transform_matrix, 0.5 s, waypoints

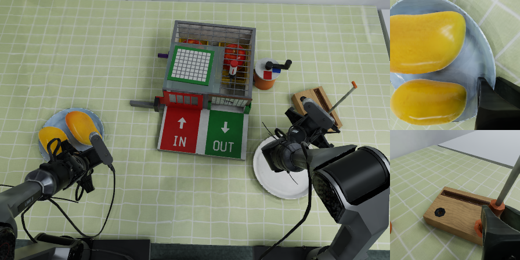R 357 -327 78, 62 -67 -41, -74 -67 -1, 17. L 224 319 16, 32 20 -93, -78 -49 -38, 15. Camera -6 0 850, 38 2 -92, 4 -100 0
right matrix: 0.270 -0.739 0.617 0.357 -0.315 -0.674 -0.669 -0.327 0.910 -0.014 -0.414 0.078; gripper: 0.017
left matrix: 0.531 -0.785 0.319 0.224 -0.847 -0.493 0.198 0.319 0.002 -0.376 -0.927 0.016; gripper: 0.015

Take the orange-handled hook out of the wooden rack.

right matrix: 0.270 -0.739 0.618 0.357 -0.315 -0.674 -0.669 -0.327 0.910 -0.014 -0.414 0.078; gripper: 0.000
left matrix: 0.523 -0.783 0.336 0.221 -0.852 -0.488 0.189 0.309 0.016 -0.385 -0.923 0.056; gripper: 0.032
